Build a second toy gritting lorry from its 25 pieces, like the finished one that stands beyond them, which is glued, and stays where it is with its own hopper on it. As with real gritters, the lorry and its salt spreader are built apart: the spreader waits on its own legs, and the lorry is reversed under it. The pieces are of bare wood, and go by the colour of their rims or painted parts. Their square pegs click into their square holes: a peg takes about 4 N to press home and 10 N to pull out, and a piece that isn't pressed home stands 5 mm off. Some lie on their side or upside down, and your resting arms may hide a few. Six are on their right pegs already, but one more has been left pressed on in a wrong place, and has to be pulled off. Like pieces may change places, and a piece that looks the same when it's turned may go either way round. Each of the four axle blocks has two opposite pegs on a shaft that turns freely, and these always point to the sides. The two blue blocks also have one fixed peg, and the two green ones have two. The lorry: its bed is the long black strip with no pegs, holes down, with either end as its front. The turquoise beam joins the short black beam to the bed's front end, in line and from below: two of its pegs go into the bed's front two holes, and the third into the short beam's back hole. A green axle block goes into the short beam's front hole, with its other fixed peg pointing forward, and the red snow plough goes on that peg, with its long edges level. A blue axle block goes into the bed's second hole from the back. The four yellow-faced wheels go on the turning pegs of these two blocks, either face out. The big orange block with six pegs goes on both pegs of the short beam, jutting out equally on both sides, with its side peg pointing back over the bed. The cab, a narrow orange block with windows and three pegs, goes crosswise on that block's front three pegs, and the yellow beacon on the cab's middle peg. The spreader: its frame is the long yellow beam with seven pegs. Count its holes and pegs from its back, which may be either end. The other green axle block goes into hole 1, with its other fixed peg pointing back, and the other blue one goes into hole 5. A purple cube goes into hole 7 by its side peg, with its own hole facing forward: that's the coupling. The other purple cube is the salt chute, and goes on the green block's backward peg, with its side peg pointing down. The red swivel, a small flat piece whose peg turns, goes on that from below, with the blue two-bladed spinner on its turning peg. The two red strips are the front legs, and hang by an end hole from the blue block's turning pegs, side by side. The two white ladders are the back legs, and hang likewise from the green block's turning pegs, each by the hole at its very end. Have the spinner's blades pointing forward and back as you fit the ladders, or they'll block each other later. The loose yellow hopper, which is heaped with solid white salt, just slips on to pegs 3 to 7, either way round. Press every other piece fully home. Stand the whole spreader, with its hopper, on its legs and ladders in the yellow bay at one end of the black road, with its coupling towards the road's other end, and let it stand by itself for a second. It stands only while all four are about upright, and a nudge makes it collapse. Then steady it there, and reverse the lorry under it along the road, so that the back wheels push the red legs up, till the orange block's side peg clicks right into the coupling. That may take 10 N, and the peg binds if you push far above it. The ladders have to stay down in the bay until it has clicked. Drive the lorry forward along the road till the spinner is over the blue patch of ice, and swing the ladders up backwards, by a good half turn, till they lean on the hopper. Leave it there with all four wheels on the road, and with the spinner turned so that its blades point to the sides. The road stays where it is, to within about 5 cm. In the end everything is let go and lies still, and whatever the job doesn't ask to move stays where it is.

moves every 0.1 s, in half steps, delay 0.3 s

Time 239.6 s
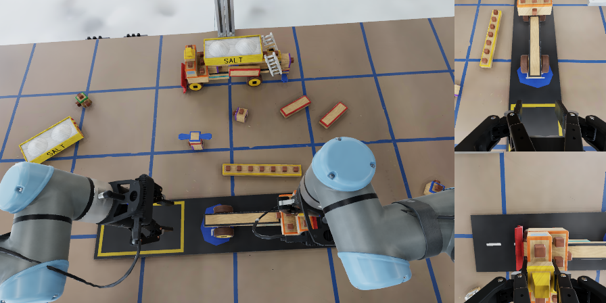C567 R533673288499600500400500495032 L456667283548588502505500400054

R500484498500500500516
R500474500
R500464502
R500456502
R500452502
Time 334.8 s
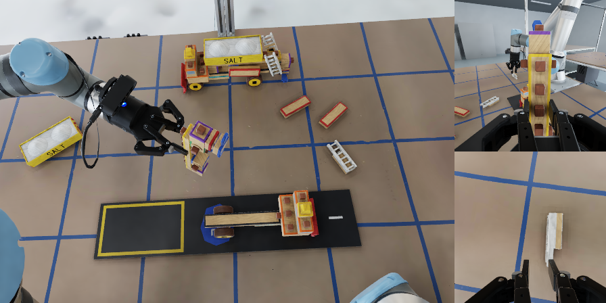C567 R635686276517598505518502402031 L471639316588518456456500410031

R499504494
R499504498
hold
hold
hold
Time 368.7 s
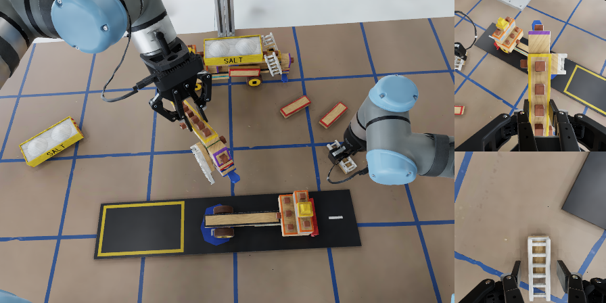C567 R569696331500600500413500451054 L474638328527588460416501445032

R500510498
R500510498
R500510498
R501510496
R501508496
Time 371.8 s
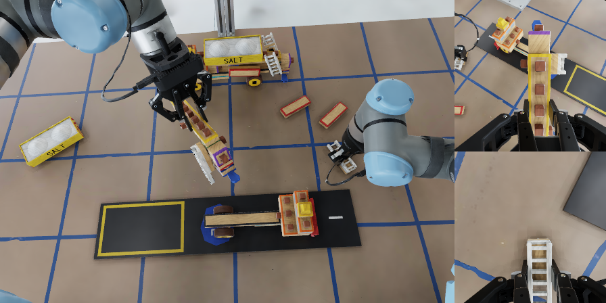C567 R569699330500600499413500451032 L474638328527588460416501445032

R501464502
R500466502
R500472500
R500478500
R500484500
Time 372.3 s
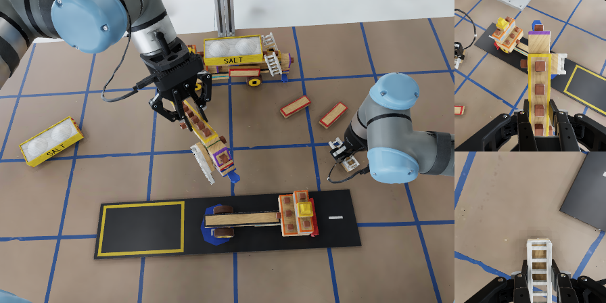C567 R569695330500600499413500451032 L474638328527588460416501445032

R500490502
R501494502
R501496502
R501496502
hold
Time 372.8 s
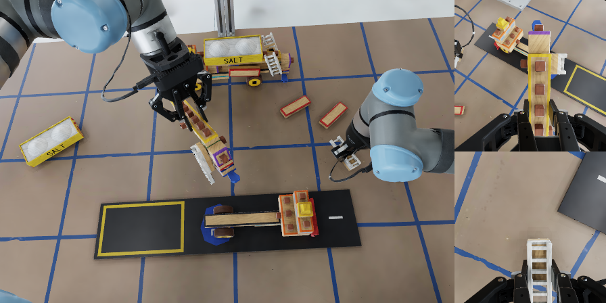C567 R569691330500600499413500451032 L474638328527588460416501445032

hold
hold
hold
hold
L508502508504502499490
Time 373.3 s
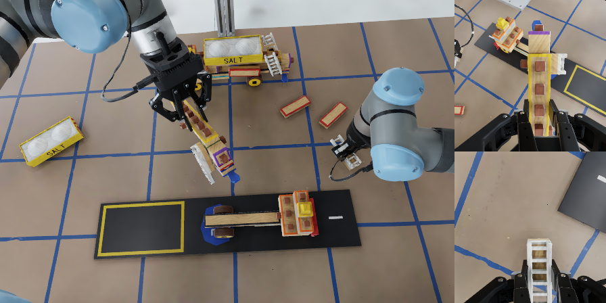C567 R569691330500600499413500451032 L474638328527588460416501445032

L537508527514508493490
L580512555530518484490
L631514582547528476490
L678510601563538467490
L715498607575546462490
L736486600579550459490
L736472581577550460490
L714466560568544464490
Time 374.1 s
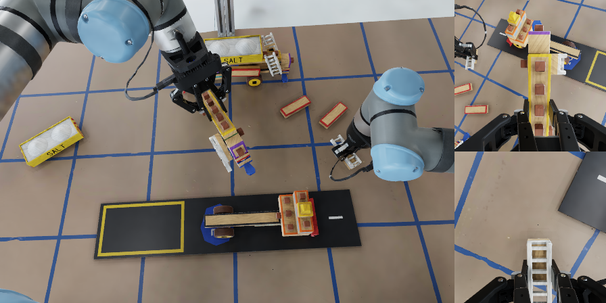C567 R569691331500600499413500451032 L484640335530591470413514453032

L668468539552534471490
L614476522535524481490
L567484511521514488490
L536492506512508494490
L518496502505504497490
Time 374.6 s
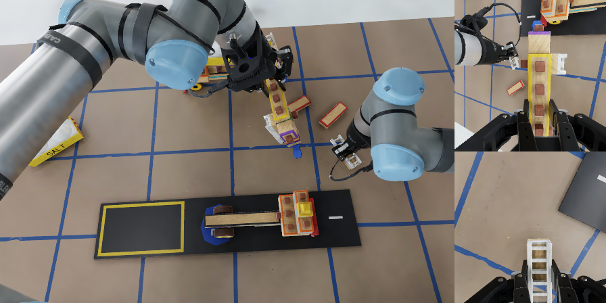C567 R569691331500600499413500451032 L519637349545589498411545488032

L508498502
L504498501
hold
hold
hold
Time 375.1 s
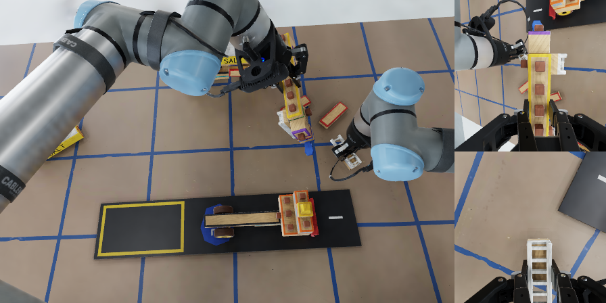C567 R569691331500600499413500451032 L525635350549587502413549496032

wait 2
R498500500500502502490
R494496499497510505490
R488492499493522513490
R482482500487536520490
R475470500480552526490
R467456501474566533490
R461440501466580539490
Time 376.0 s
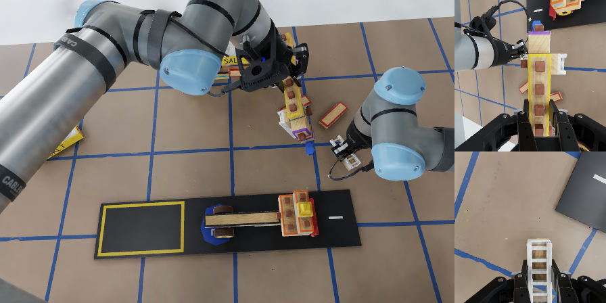C567 R569691330499600498412498453032 L526635350549587502413549496032

R456422504459592544490
R451402507450602546490
R450380513444610549490
R451362517435616549490
R455344525429618549490
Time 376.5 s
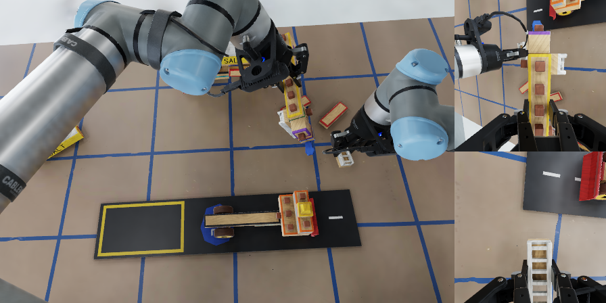C567 R563685330477597488403476490032 L526635350549587501413549496032

R460330532423618548490
R466320539419616547490
R475316546418610545490
R482318549420604543490
R490326551423594542490
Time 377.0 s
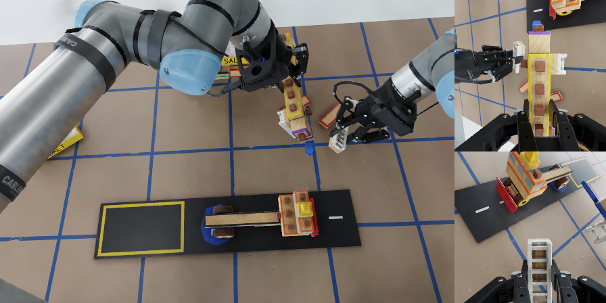C567 R556665332444581481426462555032 L526635350549587501413549496032

R498340551430582537490
R503360548439570533490
R505384540449556527490
R505414530463540520490
R504442519476526513490
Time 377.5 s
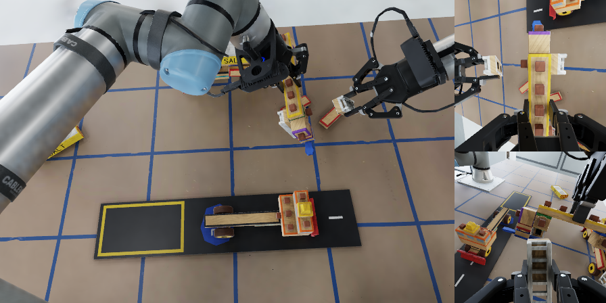C567 R553639339420558488474483595032 L526635350549587501413549496032

R504466511486514507490
R503480507493508504490
R501488502
R501492502
R502496500
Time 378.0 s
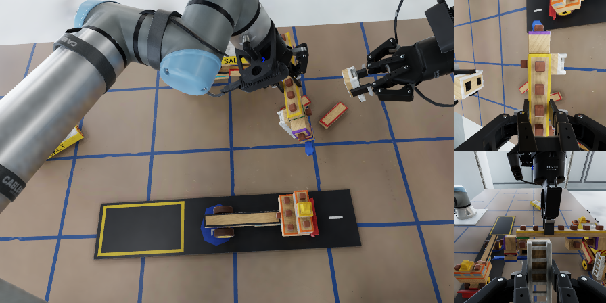C567 R554627343413548495494499600032 L526635350549587502413549496032

R500496500
hold
hold
R477512501
R434536499
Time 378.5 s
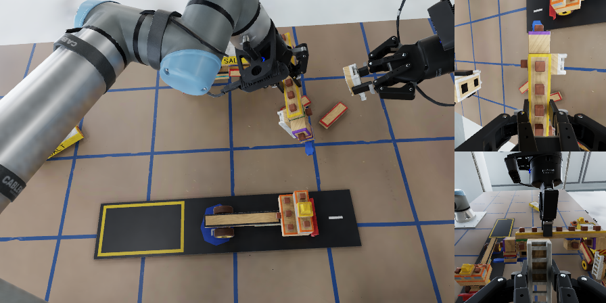C567 R554626344412547496496501600032 L526635350549587502413549496032

R413548496
R421544494
R444532495
R466520494
R482512496
R490508498
R494506499
